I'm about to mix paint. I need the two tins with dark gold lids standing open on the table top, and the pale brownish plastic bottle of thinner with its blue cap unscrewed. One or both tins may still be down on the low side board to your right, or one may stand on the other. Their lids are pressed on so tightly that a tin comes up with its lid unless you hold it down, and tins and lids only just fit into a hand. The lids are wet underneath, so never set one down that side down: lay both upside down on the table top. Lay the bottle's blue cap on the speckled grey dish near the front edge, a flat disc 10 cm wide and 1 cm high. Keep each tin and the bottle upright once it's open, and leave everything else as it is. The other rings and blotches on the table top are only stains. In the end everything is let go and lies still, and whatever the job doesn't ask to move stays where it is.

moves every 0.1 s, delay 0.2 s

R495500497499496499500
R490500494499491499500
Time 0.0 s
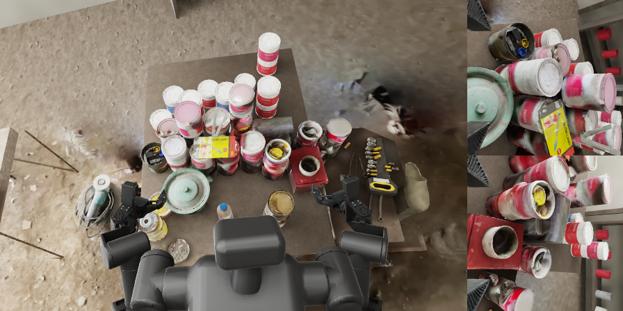C565 R585781360474556579595499532108e587771235 L423784356520558579597502474108e431774236

R485499490498487498500
R484501486497485497500
R482499486497483496500e530482493
R483501486497483496500e530481496
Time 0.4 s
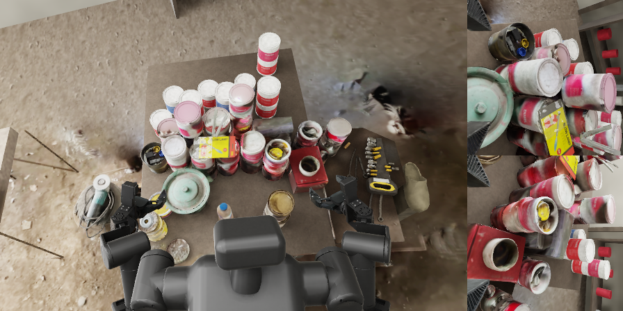C565 R578780356462558572588498548108e594767234 L423784356520558579597502474108e431774236

R484501487497483496500
R483501486497484497500
R483500486498484497500
R482500486497483497500
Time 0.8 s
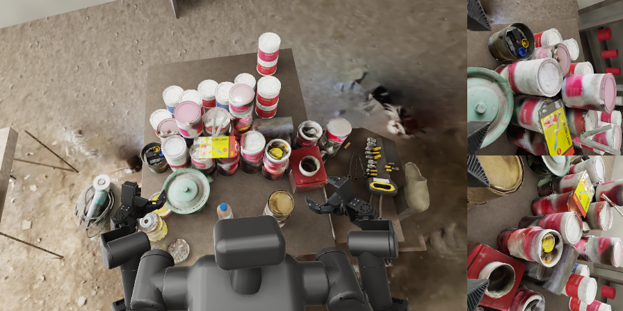C565 R571780350448563558573496569108e605761234 L423784356520558579597502474108e431774236

R482501487497483497500
R482500487498483497500
R481501486497483497500
R481502487497483496500
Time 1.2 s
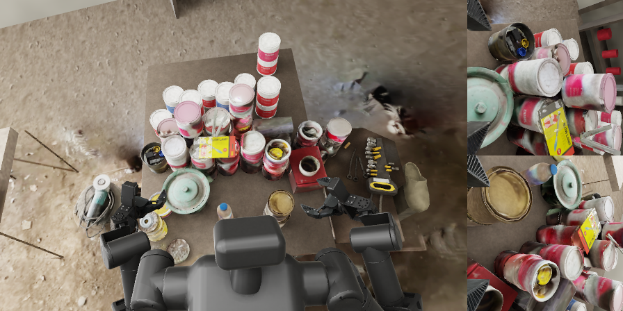C565 R564780345439566544556496583108e613756236 L423784356520558579597502474108e431774236

R478505488497483496500
R477508489497484497500
R485506493498490499500
R489508497499495499500
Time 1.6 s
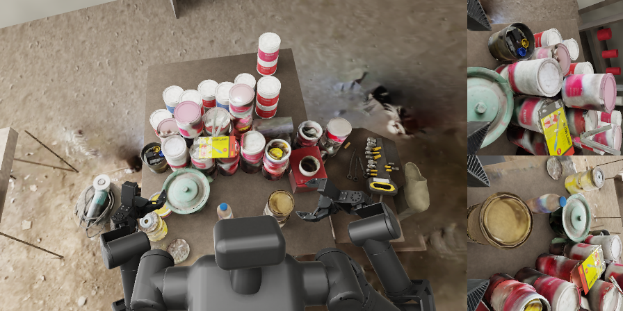C565 R555781340434571526534497594108e620751243 L423784356520558579597502474108e431774236

R489511498500496499500
R490511498500496500500
R492509499
R494508500499498499500
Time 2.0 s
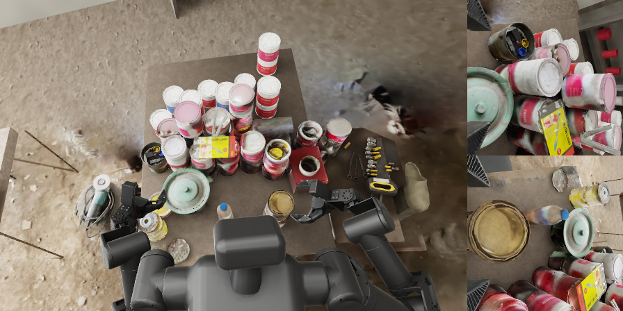C565 R550785338433572519526498597108e622749247 L423784356520558579597502474108e431774236

R495506500e504496507
R496505501
R496505499500498500500
R496505499
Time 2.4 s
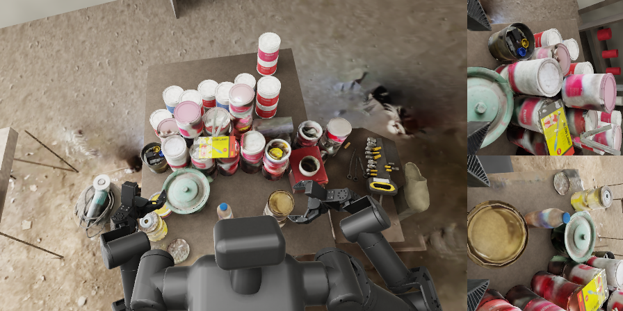C565 R548788338433572517524499597108e623749249 L423784356520558579597502474108e431774236

R497505500
R498503500
hold
hold
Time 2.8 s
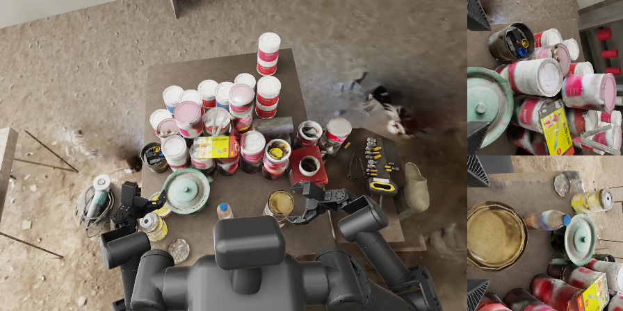C565 R546790338433572516522499598108e623749249 L423784356520558579597502474108e431774236

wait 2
R494501502501498500500
R488501503501497500500
R487505503
R490508502
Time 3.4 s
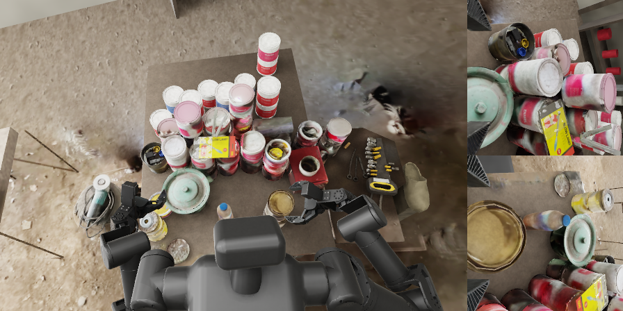C565 R545790338432572516521498598108e623749251 L423784356520558579597502474108e431774236

R492509501
R495505501
R496503501
R496504501
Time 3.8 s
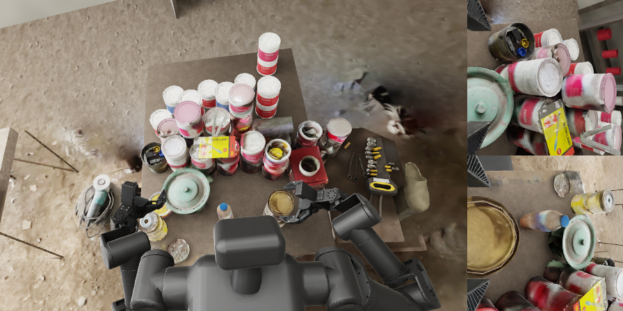C565 R541793339432572515519498598108e623750254 L423784356520558579597502474108e431774236

R496505501
R496504501
R496504501
R496504501
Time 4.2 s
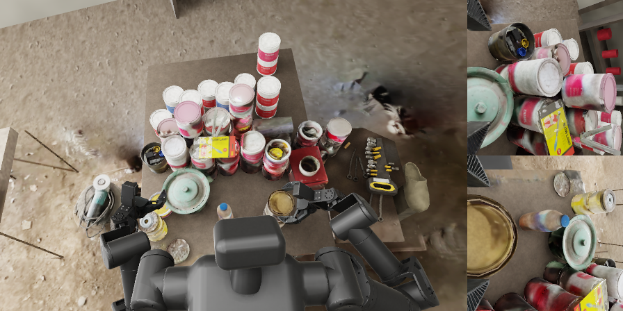C565 R539795339432572515519498598108e623751255 L423784356520558579597502474108e431774236

R497503501
R498501501
hold
hold
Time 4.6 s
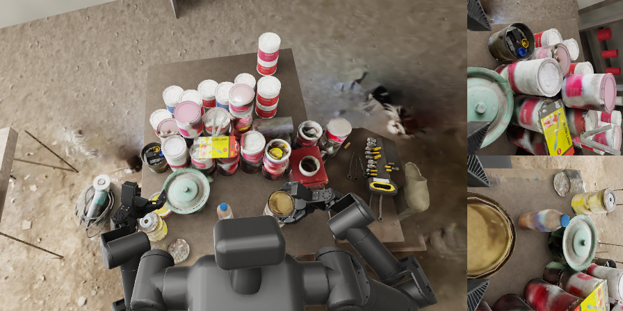C565 R538796340432572515519498598108e622751255 L423784356520558579597502474108e431774236

hold
R500500500500500500477 L503505494501501500500
R500500500500500500477 L506510488501502499500
R500500500500500500481 L509519478501503498500
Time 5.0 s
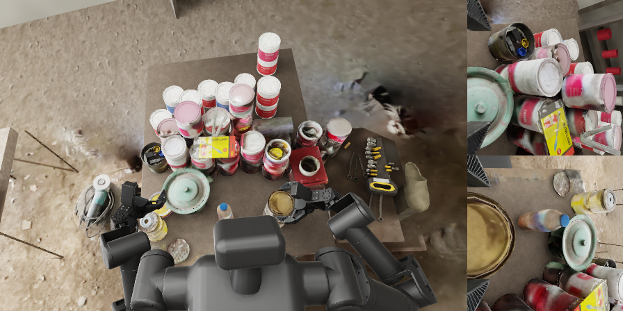C565 R538796340432572515519498598105e622752255 L423784356520557580596502473108e433773233

R500500500500500500484 L510522474502504498500
R499487499500500500484 L510526471501504497500e511475453
R498475498500500500484 L510526471501504497500e503470456
R484475492502497501490 L506525472500503499500
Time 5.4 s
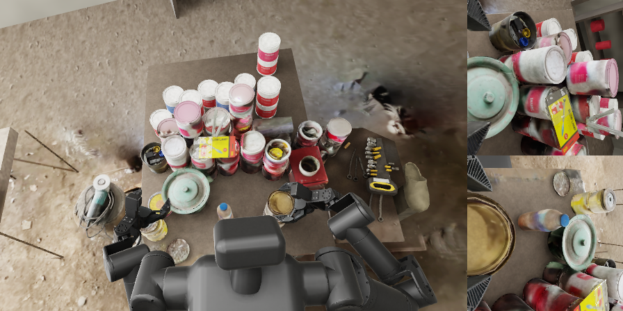C565 R538795339433573515520499598101e622752256 L429790348527552581595500468108e440768220

R473484487502496500490 L507522476500503499500
R469490482501495500490 L508517481501503499500e495478478
R468492483501495501490 L508517481501502498500e488476479
R468495482501495501490 L509519479500503498500
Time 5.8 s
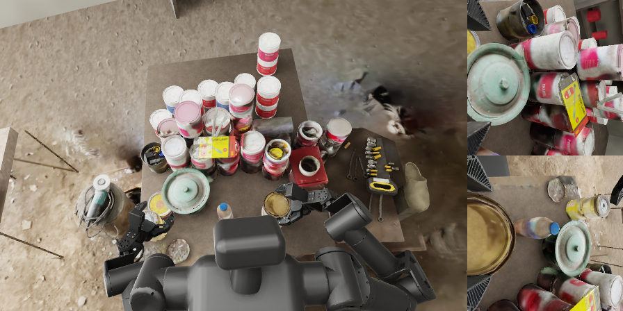C565 R530789334432573512517499599101e621753260 L432797339532550581593500463108e442759208

R467495481501495501490 L509518480500503498500
R467495482501495501490 L508517481501503499500e490481487
R466495482501495501490 L508517480501503499500e483479488
R467495482501495501490 L509518479500504498500
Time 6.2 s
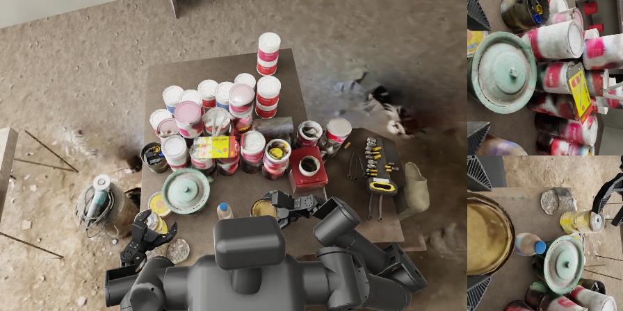C565 R518789327432573508512500599101e618756266 L435803332535546581592500460108e440752202

R466497483501495501490 L509517481500504498500
R465499484501496501490 L509517481501503499500e486486494
R465499484501496501490 L509517481501503499500e481484495
R464501485501497501490 L510518479500504498500
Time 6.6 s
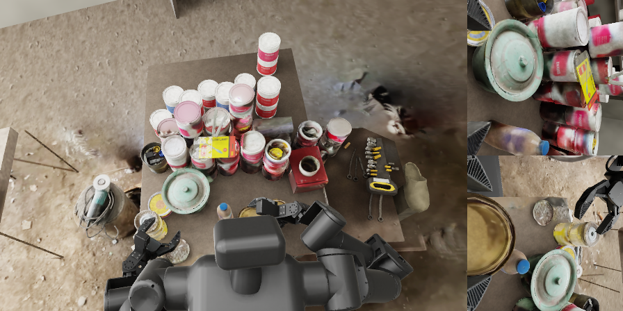C565 R508790321432573505508500600101e613760273 L438808326540544580590500456108e436747199

R464503488501497501490 L509517481501503498500
R465504488501497501490 L509516481501503498500e485491500
R466508492 L509516481501503498500e480490501
R465510493 L510517479500504499500
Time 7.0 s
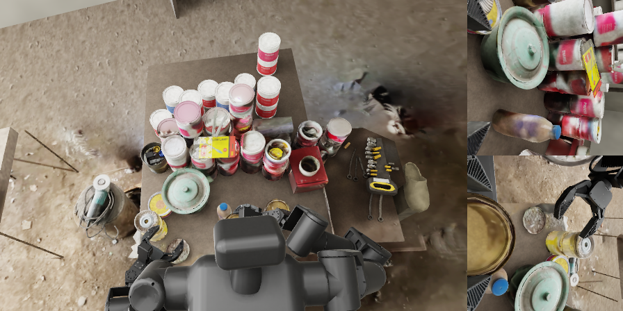C565 R493793315432573504505500600101e601767280 L441814318545541580587499452108e432743198

R466511494500500501490 L509517481500503499500
R467512496 L509516481501503499500
R467515498500501502490 L509516482502503498500e490502505
R468515500501502502490 L508515483502503498500e487502506
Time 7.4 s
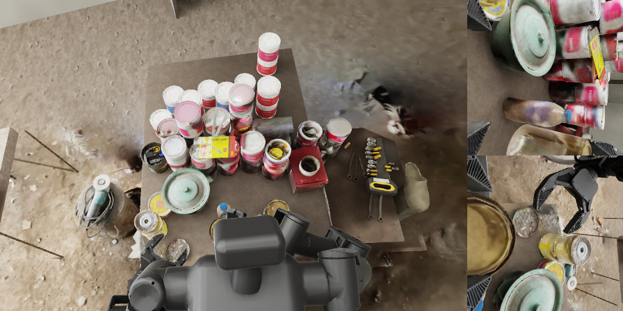C565 R480799313432573504506500600101e591772283 L445820311549539578585499447108e428742199

R469516499 L509516484501503499500
R469518498500501501490 L510517485501503499500
R471518500 L510517487502503498500
R475522500500501501490 L511519492501502498500
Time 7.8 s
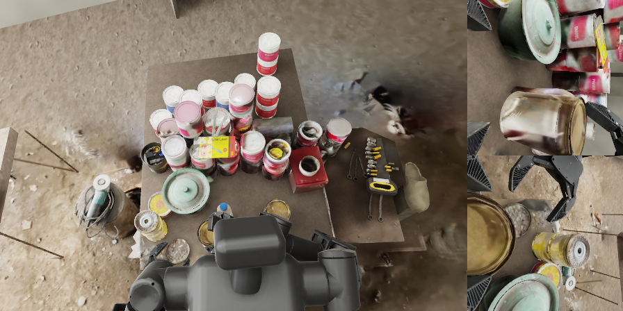C565 R470807313432573506508499600101e583775281 L448826305553536577583499444108e426744200

R479525502 L512520496501502499500e497514512
R484525501500501501490 L511518498e495514513
R489514500 L507512498
R494511500e501500501 L507509501500501499500
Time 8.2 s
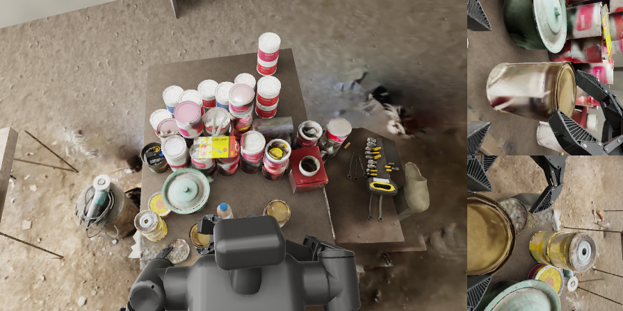C565 R461817314432573508510499599101e577777279 L452833301556534576581499441108e427749204

R495511502e503499502 L506509504
R498512503 L506509505
R498509503 L505507504e496506508
R497506501 L505505503e494504507
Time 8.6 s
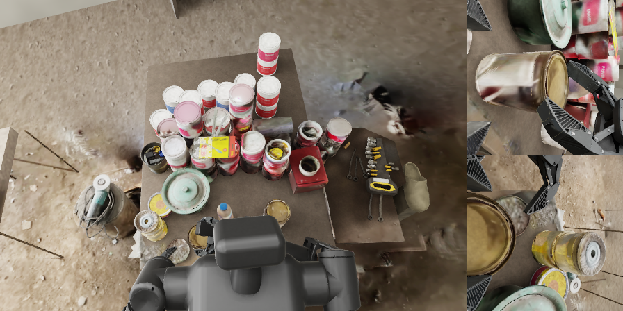C565 R460825314432573508511499599101e577777278 L455838302557533575580498441108e426753207

R497504502 L504504502501501500500
R497502502 L503503502
R497502501 L502504502
R497502501 L503503502
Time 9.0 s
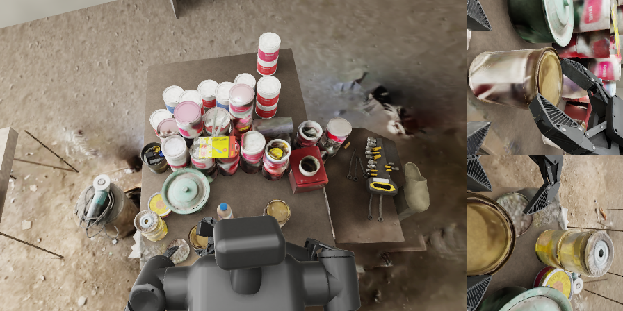C565 R460828314432573508511499599101e577777278 L456839303557533575580499440108e426754209

R497502501 L503503502
R497501502 L503503501
L502501501e495501503
Le495500502
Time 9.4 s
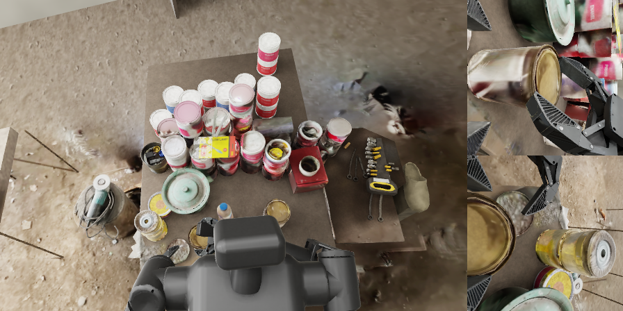C565 R459830315432572508510499599101e577777277 L457841304557533575580499440108e426755210

hold
hold
hold
hold
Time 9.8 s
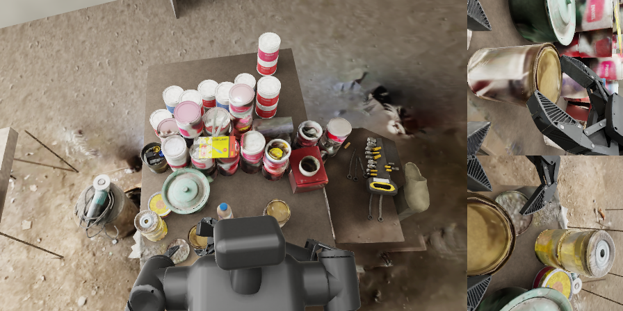C565 R459830315431572508510499599101e577777277 L457841304557533575580499440108e425756211

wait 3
L505504510
L510507519
L509506515
L508505512
L509506511
L509506512
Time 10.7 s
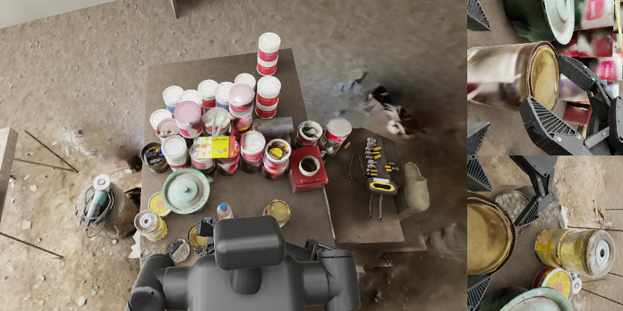C565 R459830315431572508510499599101e577777277 L460843310557533576580499440108e426759213

L507505509e497505508
L506505507e495503507
L505505504
L504504503
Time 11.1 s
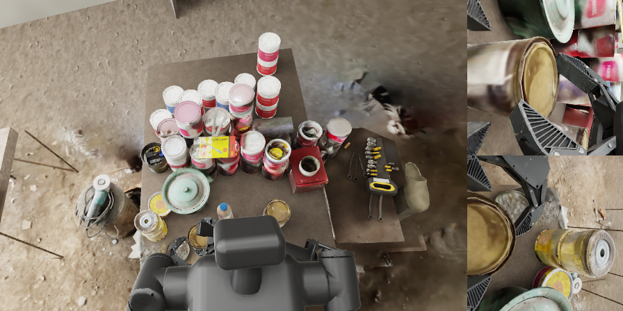C565 R459830315431572508510499599101e577777277 L463844314557532576580499440108e427761216

L502504503
L503504503
L503505504
L503504502
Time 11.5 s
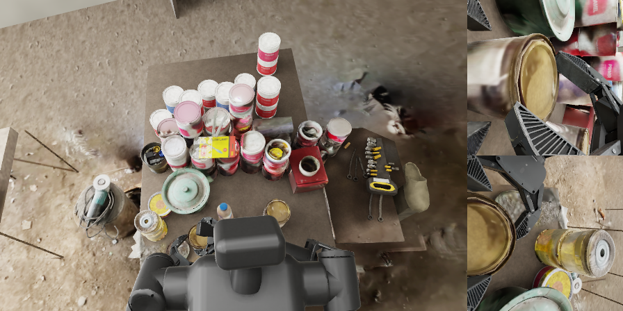C565 R459830315431572508510499599101e577777277 L464845316557532576580499440108e426762217

L501503501
L500502500e496500502
L500502500
L500502499
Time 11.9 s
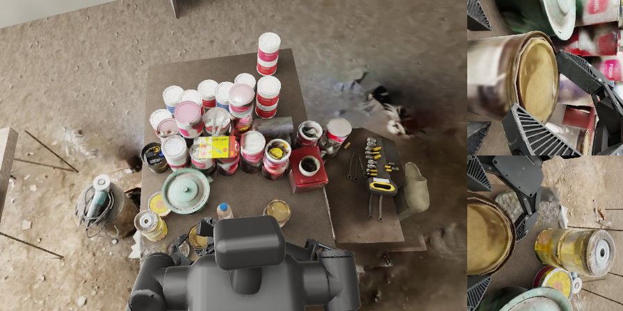C565 R459830315431572508510499599101e577777277 L465845317557532576580499440108e427763218

L500502499
L499502499
hold
hold
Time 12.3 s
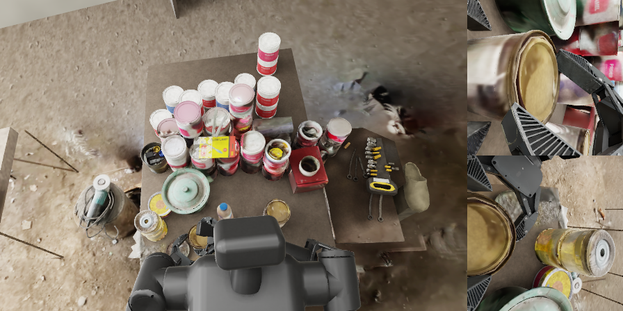C565 R459830315431572508511499599101e577777277 L465846317557532576580499440108e426763218

hold
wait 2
L500500500500501500476
L500500500500501500476
L500499501500500500480
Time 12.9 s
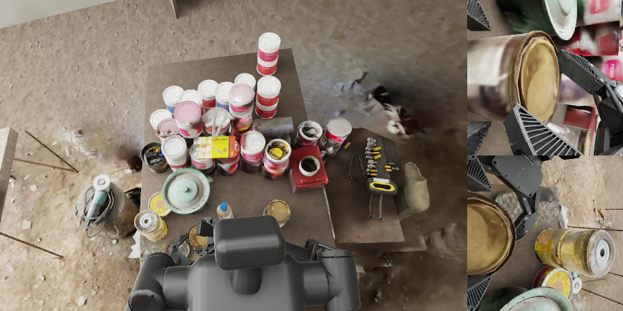C565 R459830315431572508511499599101e577777277 L465846317557533575580499440105e426763218

L500499501500499500481
L499499501500500500481
L499499500500500500481
L499499500
